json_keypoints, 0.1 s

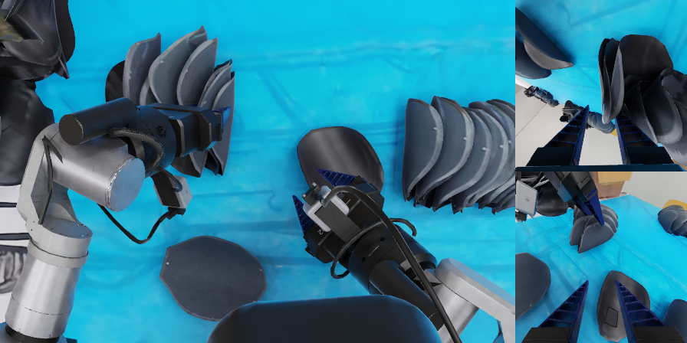R 316 -74 100, 67 49 -56, 67 -71 19, 50. L 438 58 102, 37 -50 -78, 26 87 -42, 46. Camera 146 13 1132, 19 -1 -98, -7 -100 0
{"right": {"points": [236.0, -132.3, 166.7, 292.8, -48.8, 93.2, 340.0, -98.7, 106.1]}, "left": {"points": [393.9, 117.9, 196.1, 447.0, 86.8, 87.9, 429.6, 29.7, 115.9]}}

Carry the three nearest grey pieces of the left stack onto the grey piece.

{"right": {"points": [226.4, -136.0, 166.9, 279.2, -48.7, 94.6, 329.1, -96.5, 107.5]}, "left": {"points": [396.5, 113.3, 190.2, 449.4, 82.0, 82.1, 432.0, 25.4, 109.7]}}
